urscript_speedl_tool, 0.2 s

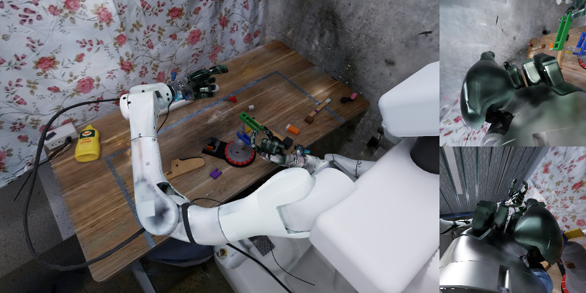R 141 756 625, -52 -51 69, 79 4 62, 21, tips 43 -140 242, 43 -172 242, 37 -138 147, 59 -137 142, 72 -143 123. L 16 556 712, 97 -22 13, 9 77 63, 34, tips -34 149 231, -32 193 230, -9 153 138, 12 156 132, 27 165 118. Camera 1002, 0 81 59, 100 0 0

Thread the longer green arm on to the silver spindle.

speedl(in_tool([-0.010, 0.002, -0.007, 0.00, 0.00, 0.00]), a=5) # right
rq_move(255) # right
set_thumb([0.000, 0.000, 0.000]) # right
set_index([0.000, 0.000, 0.000]) # right
set_middle([0.000, 0.000, 0.000]) # right
set_ring([0.000, 0.000, 0.000]) # right
set_little([0.000, 0.000, 0.000]) # right
speedl(in_tool([0.000, 0.000, 0.000, 0.00, 0.00, 0.00]), a=5) # left
rq_move(158) # left
set_thumb([0.000, 0.000, 0.000]) # left
set_index([0.000, 0.000, 0.000]) # left
set_middle([0.000, 0.000, 0.000]) # left
set_ring([0.000, 0.000, 0.000]) # left
set_little([0.000, 0.000, 0.000]) # left
